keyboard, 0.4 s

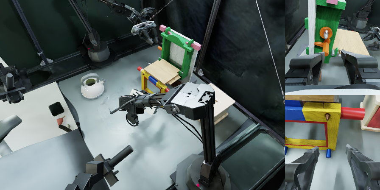R 59 696 573, 60 59 54, 69 -3 -73, 45. L 56 570 861, 56 31 -77, -76 -18 -63, 30. Camera 794, -1 76 65, 100 1 0

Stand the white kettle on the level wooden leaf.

R> a22 r28 s22 e2 j1 L> a37 r11 s29 i1 e1 z5
